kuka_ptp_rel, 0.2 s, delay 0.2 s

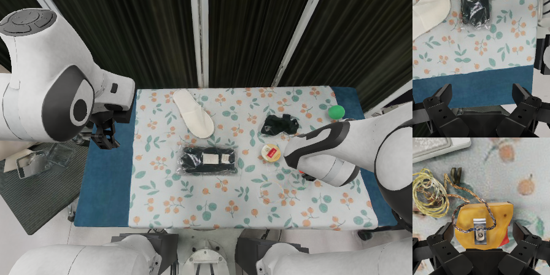R joints -7 13 -8 -159 11 172 26, 354 -360 20, 0 -1 -100, -99 11 0, 85. L joints 1 -41 0 -152 0 112 46, 332 257 327, 0 0 -100, -100 1 0, 85. Camera 93 13 857, 39 2 -92, 5 -100 0

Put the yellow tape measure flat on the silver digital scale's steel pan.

R: PTP_REL {A1 -0.05, A2 0.07, A3 0.06, A4 -0.09, A5 -0.24, A6 0.27, A7 0.23}
R: GRIP(40.6)
